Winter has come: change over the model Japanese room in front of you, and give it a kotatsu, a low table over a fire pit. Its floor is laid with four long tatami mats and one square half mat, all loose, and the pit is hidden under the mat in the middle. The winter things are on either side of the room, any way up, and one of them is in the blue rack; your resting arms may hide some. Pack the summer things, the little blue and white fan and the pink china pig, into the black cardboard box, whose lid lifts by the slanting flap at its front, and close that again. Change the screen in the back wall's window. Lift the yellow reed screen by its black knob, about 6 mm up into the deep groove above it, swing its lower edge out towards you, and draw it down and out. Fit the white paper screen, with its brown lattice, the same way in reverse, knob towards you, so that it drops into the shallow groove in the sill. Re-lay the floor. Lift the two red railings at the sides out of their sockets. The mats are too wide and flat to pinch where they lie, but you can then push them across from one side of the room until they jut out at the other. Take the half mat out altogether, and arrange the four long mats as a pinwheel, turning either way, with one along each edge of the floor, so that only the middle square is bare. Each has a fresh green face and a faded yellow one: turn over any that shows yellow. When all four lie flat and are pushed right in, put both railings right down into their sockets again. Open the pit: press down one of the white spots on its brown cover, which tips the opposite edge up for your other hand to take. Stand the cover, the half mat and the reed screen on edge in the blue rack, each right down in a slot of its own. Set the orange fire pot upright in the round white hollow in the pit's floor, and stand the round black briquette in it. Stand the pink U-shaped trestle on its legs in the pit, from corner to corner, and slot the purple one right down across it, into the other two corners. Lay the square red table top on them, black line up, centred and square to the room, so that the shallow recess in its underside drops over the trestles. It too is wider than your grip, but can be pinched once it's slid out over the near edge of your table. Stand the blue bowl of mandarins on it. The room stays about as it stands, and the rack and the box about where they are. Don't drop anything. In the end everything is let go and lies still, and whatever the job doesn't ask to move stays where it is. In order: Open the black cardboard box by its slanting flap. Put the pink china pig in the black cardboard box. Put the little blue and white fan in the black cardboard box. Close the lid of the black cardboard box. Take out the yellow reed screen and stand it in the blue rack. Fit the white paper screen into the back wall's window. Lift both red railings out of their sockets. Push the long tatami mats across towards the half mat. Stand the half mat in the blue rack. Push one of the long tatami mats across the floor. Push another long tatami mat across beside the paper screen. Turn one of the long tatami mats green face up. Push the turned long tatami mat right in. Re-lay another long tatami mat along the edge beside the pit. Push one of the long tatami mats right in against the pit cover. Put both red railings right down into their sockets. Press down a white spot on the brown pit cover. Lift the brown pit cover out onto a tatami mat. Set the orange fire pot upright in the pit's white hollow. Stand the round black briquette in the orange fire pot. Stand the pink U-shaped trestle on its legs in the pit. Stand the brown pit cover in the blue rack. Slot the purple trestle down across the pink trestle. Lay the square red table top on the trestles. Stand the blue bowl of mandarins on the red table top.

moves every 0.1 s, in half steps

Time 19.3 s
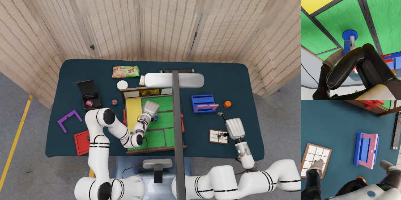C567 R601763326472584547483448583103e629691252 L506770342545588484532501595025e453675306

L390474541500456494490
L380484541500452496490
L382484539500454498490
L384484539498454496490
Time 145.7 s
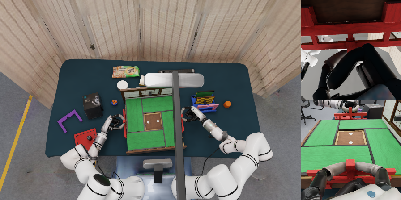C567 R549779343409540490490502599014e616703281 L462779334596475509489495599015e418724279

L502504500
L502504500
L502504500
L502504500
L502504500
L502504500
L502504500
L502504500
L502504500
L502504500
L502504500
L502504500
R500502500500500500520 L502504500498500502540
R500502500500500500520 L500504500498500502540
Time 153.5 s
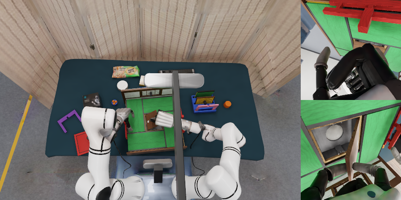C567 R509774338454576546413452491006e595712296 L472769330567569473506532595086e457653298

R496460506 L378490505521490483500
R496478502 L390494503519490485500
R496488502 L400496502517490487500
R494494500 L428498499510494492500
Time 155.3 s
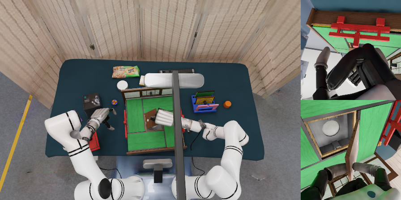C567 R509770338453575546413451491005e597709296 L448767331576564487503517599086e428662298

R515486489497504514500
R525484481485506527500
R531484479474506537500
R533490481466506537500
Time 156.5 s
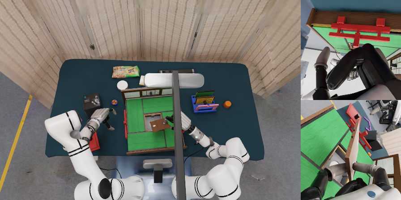C567 R522765327414550505461427556005e602724280 L448768331576564487503517599086e428662298

R523504475451512524500
R521504473451512526500
R521504473451512524500
R521504471449512524500
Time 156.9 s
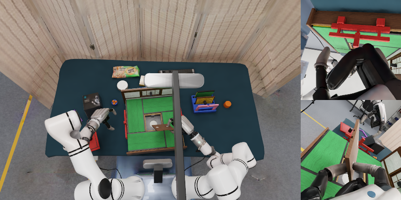C567 R527765321405531496481450584005e609723274 L448768331576564487503517599086e428662298

R521504469449512524500
R519504469451514524500
R519504469451514524500
R519506467449514524500
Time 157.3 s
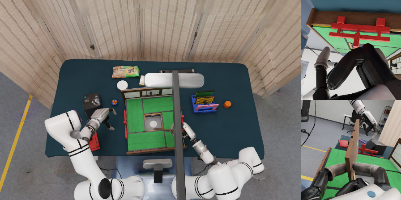C567 R530764315401511498496481598005e614720268 L448768331576564487503517599086e428662298

R521506467449514522500
R520506465449516524500
R520506465451516524500
R520508465451516524500
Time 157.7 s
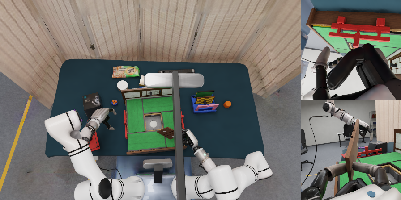C567 R534765308400494508507518598005e619716263 L448768331576564487503517599086e428662298

R519508467451518522500
R520510465451518522500
R519510467451518524500
R519512467451520524500
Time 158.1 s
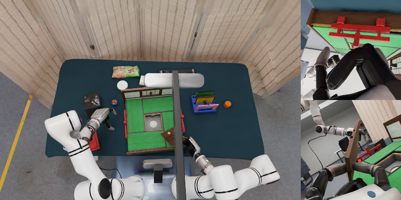C567 R538766302405482525512553584005e622711259 L448768331576564487503517599086e428662298

R517514467453520524500
R519516469453520524500
R519518471453520524500
R519522475455522524500
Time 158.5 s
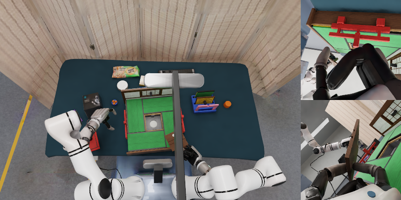C567 R541769296415477547511580559005e625707257 L448768331576564487503517599086e428662298

R517526475455522526500
R517528479455524526500
R517532483457524526500
R516542491461524526500
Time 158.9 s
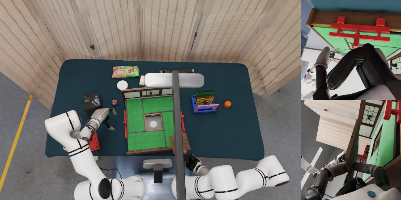C567 R545774293429479567502595532005e626704257 L448768331576564487503517599086e428662298

R516550495463522524500
R508544496477512515500
R500536496494502504500
R498518498
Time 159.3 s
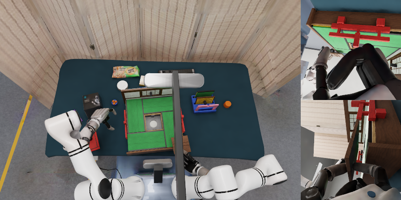C567 R547783293438484577494599516005e625705259 L448768331576564487503517599086e428662298

R498504498
hold
hold
R500512500
R500522502502498500500
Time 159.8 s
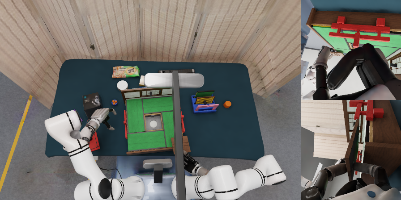C567 R547785293438484577493599516005e625706258 L448768331576564487503517599086e428662298

R500524500
R500520500
R500512500
R500504500
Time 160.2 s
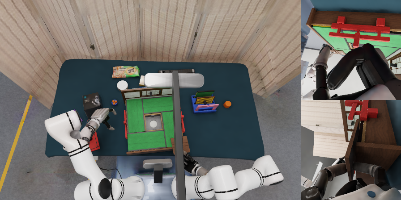C567 R547789293438483576493598517005e624709258 L448768331576564487503517599086e428662298

hold
hold
R500502498500500500526
R500502498500500500526
R500500498498500500513
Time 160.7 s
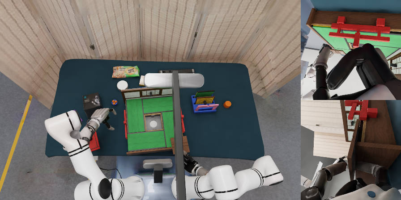C567 R547789293438483576493598516018e624709258 L448768331576564487503517599086e428662298

hold
R510502490
R521504481
R527508473
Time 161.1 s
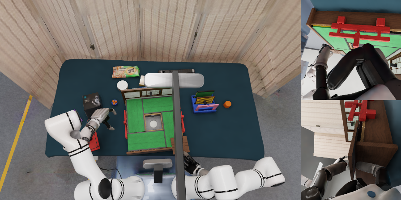C567 R550789290438483576493598516019e624708256 L448768331576564487503517599086e428662298

R527506473
R517504483
R506502494
hold
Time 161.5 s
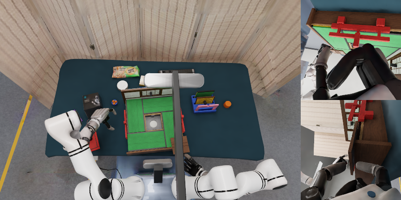C567 R552790288437483576493598516019e625707254 L448768331576564487503517599087e428662298

hold
R512496507498502498540
R524492511494506494540
R553488528487508481527
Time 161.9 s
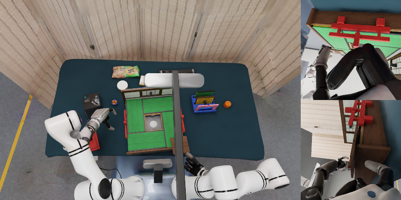C567 R556789289439489578498599513056e626702257 L448768331576564487503517599087e428662298

R576486541479510473513
R593488564476508463507
R595490576474502459500
R590494592476494455500
